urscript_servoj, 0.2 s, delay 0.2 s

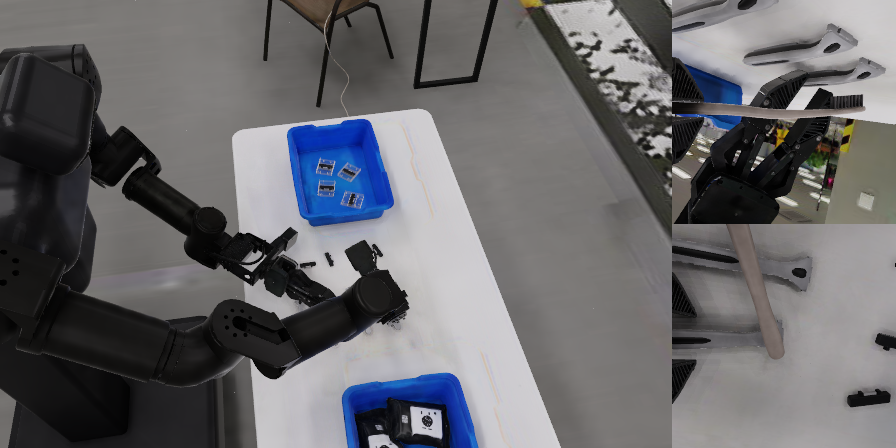R joints -64 -14 86 -41 -1 1 48, 583 -52 20, 17 34 -92, 92 27 27, 29. L joints -2 17 -40 -85 114 2 -10, 457 -51 72, 78 -62 -14, 24 9 97, 10. Camera 377 -625 1163, 9 59 -81, 99 -16 0
servoj([-1.1249, -0.2392, 1.5060, -0.7158, -0.0159, 0.0242, 0.8343]) # right
rq_move(183) # right
servoj([-0.0436, 0.2916, -0.7000, -1.4835, 1.9873, 0.0349, -0.1729]) # left
rq_move(230) # left

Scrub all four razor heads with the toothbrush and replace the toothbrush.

servoj([-1.1238, -0.2333, 1.5089, -0.7075, -0.0144, 0.0223, 0.8336]) # right
rq_move(181) # right
servoj([-0.0452, 0.2946, -0.7033, -1.4803, 1.9883, 0.0404, -0.1713]) # left
rq_move(255) # left
